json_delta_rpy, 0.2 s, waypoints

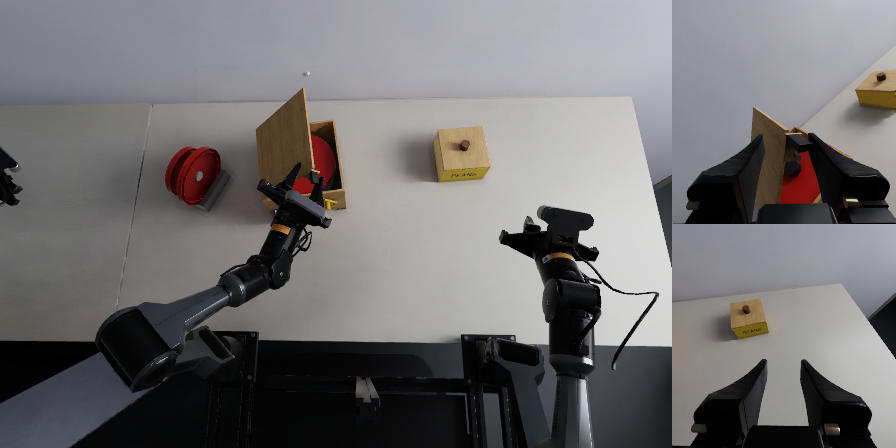R 244 -351 253, 74 -16 -65, -21 -98 1, 36. L 348 102 261, 94 -31 -13, -33 -77 -55, 49. Camera -1 1 1031, 30 5 -95, 1 -100 -5

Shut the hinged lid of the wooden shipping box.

{"right": {"position": {"x": -0.1, "y": 0.0, "z": -0.2}, "rotation": {"roll": -0.1, "pitch": 0.1, "yaw": 0.0}, "grip": 0.37}, "left": {"position": {"x": 5.2, "y": -22.6, "z": -14.9}, "rotation": {"roll": 8.2, "pitch": 0.3, "yaw": -2.4}}}
